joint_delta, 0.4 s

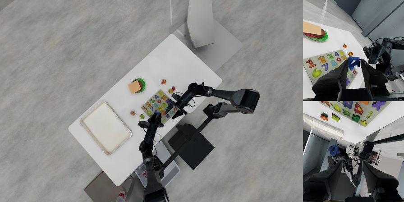R joints 21 91 -45 83 66 34, 209 -13 190, -11 93 -34, -94 -22 -28, 52. L joints -25 86 -26 54 -48 -73, 267 50 174, 46 -83 -31, -51 -53 68, 32. Camera 290 79 943, 9 -8 -99, -66 -75 0

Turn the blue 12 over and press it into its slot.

R500500500500500500501 L490470545538409391495
